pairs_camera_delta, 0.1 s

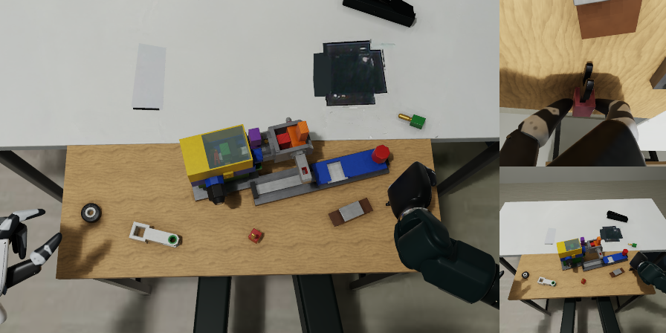R 322 66 1031, 46 12 88, -26 -93 26, 19, tips 7 76 187, 23 117 185, 7 87 132, -14 98 127, -34 112 121. L -306 89 801, 82 -53 19, -46 -83 -32, 36, tips 10 98 185, 0 140 196, 15 94 146, 37 102 140, 57 114 131. Camera 1017, 0 -29 -96

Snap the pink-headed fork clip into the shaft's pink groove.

R: position x=+1 y=-6 z=-21 rotation rx=+1.0 ry=-1.0 rz=-0.8 grip=-19 thumb thumb_x=+0 thumb_y=+0 thumb_z=+0 index index_x=+0 index_y=+0 index_z=+0 ring ring_x=+0 ring_y=+0 ring_z=+0 | L: position x=+38 y=-3 z=-7 rotation rx=+3.6 ry=-2.6 rz=+0.0 grip=+5 thumb thumb_x=+0 thumb_y=+1 thumb_z=+0 index index_x=+0 index_y=-1 index_z=+0
